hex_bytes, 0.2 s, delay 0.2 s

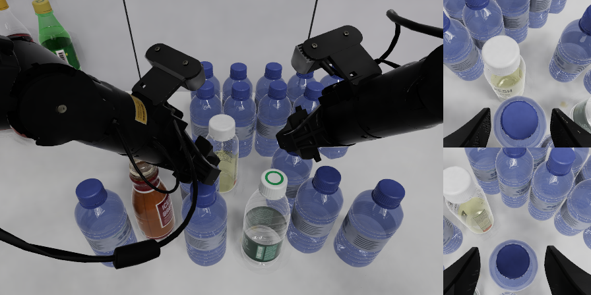R 110 268 308, -33 75 58, 87 -1 49, 53. L -34 290 290, 45 76 48, 72 0 -69, 53. Camera 440, 0 70 72, 100 -1 0

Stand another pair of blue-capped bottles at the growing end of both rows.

7E37FF83380080080076A8327FA7E480683E80A776
